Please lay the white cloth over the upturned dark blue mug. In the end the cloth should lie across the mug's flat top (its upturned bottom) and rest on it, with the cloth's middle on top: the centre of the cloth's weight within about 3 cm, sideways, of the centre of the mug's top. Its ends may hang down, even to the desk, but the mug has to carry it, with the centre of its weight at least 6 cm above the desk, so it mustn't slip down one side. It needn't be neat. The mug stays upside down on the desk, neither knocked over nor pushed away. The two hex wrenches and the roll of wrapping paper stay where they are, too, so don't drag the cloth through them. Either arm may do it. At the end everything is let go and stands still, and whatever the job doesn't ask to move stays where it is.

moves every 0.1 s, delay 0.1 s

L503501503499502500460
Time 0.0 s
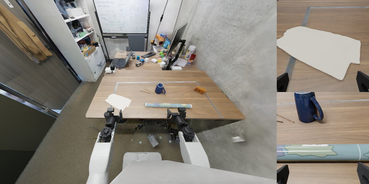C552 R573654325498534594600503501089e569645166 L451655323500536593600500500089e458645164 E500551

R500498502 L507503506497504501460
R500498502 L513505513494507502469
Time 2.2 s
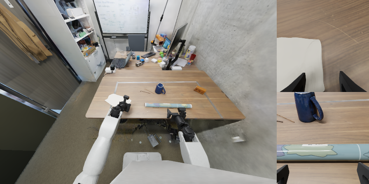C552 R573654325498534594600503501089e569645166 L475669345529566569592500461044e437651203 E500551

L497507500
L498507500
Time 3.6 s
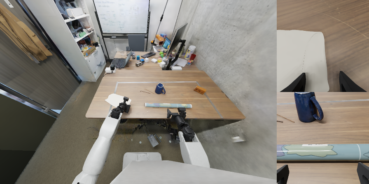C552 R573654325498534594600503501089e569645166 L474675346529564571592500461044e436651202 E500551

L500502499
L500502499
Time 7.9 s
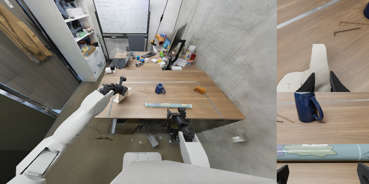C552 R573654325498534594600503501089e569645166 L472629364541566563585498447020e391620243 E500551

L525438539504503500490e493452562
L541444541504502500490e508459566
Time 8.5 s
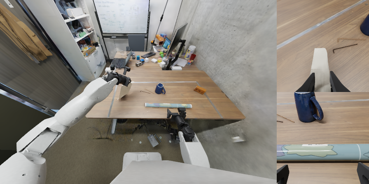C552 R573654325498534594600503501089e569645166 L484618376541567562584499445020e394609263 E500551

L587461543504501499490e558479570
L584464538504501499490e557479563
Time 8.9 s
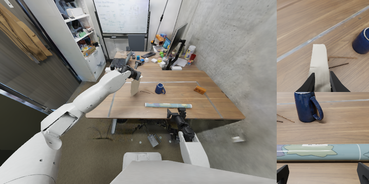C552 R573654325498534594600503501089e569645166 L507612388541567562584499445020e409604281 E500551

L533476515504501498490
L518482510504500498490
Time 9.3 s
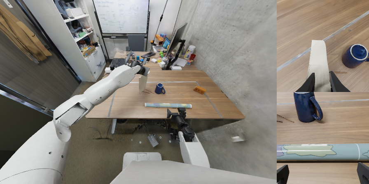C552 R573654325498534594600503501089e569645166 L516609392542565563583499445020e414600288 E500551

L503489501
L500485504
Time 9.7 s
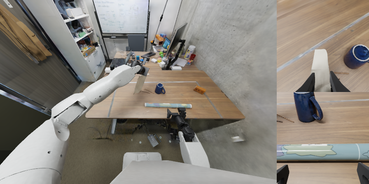C552 R573654325498534594600503501089e569645166 L516607392542565563583499445020e414599289 E500551

L503497499
hold
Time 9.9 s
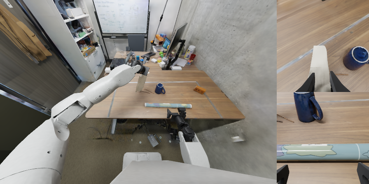C552 R573654325498534594600503501089e569645166 L516606392543564564583500445020e414598289 E500551

hold
hold
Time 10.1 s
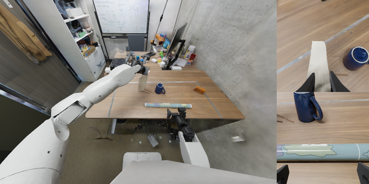C552 R573654325498534594600503501089e569645166 L517606392543564564583500445020e414598289 E500551

hold
hold
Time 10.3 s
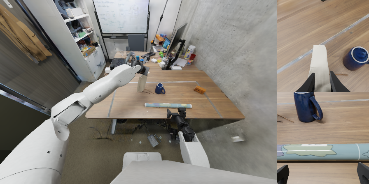C552 R573654325498534594600503501089e569645166 L517606392543564564583500445020e414598289 E500551

hold
hold
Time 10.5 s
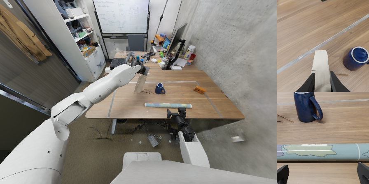C552 R573654325498534594600503501089e569645166 L517606392543564564583500445020e414598289 E500551

hold
hold
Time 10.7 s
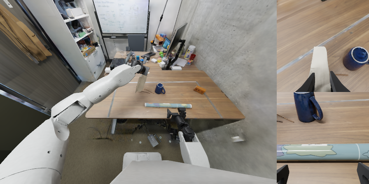C552 R573654325498534594600503501089e569645166 L517606392543564564583500445020e414598289 E500551

hold
L504500502
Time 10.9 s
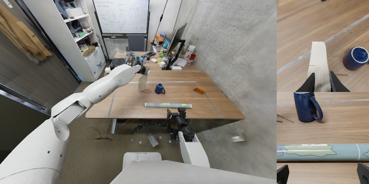C552 R573654325498534594600503501089e569645166 L517606392543564564583500445020e414598289 E500551

L508501504
L515502507e506484513
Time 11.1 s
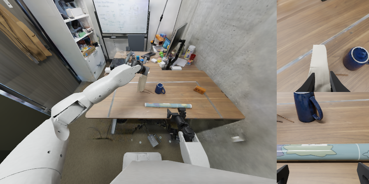C552 R573654325498534594600503501089e569645166 L517606392543564564583500445020e414597289 E500551

L522503510e510479517
L531499516
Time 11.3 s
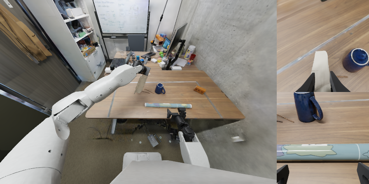C552 R573654325498534594600503501089e569645166 L522610393543565562583499444020e416595292 E500551

L536493523501500500490
L544499519
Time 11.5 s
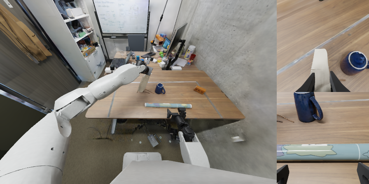C552 R573654325498534594600503501089e569645166 L527608398542564564584500445020e421593296 E500551

L549508512e538487520
L546516503e532490515
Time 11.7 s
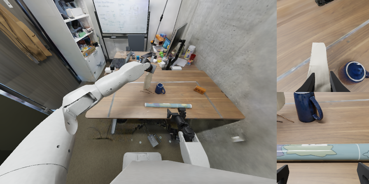C552 R573654325498534594600503501089e569645166 L536609401542564564583500445020e428591299 E500551

L539517498
L534513496
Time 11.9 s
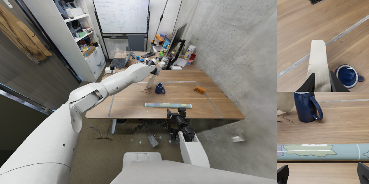C552 R573654325498534594600503501089e569645166 L545613400543565563583500444020e434590302 E500551

L535521491
L534525483e521507501
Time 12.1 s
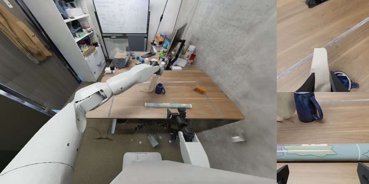C552 R573654325498534594600503501089e569645166 L550614400543564564583500444020e439591302 E500551

L533525478e519507500
L533520476
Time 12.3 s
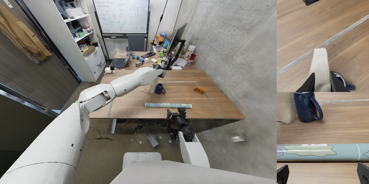C552 R573654325498534594600503501089e569645166 L556622396542565563583500445020e442593302 E500551

L533514477
L532520476
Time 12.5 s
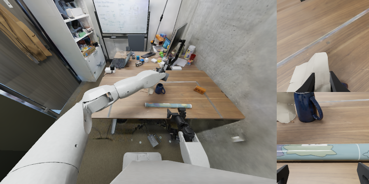C552 R573654325498534594600503501089e569645166 L562622392542564564584500445020e446595302 E500551

L531526475
L526533478
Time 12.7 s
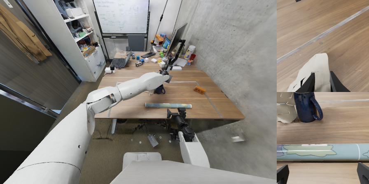C552 R573654325498534594600503501089e569645166 L567626388542564564583500445020e449597301 E500551

L523535481
L517536486
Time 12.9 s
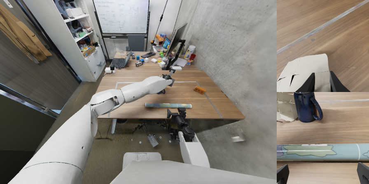C552 R573654325498534594600503501089e569645166 L573632384543564564583500444020e453600300 E500551

L513537489
L509534492
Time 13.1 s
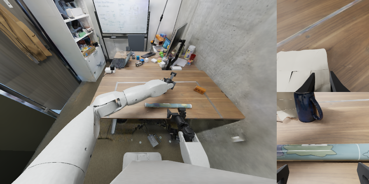C552 R573654325498534594600503501089e569645166 L575639382542564564583500445020e455603298 E500551

L507531494
L504523496
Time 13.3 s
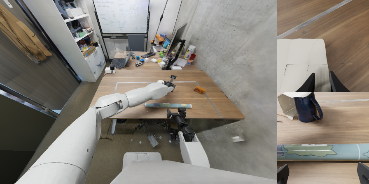C552 R573654325498534594600503501089e569645166 L576644381543564564583500444020e457605297 E500551

L502516498
L501508499
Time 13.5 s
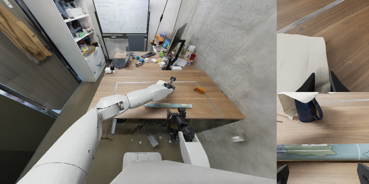C552 R573654325498534594600503501089e569645166 L577648380542564564583500445020e457606296 E500551

L500504500
L500502499
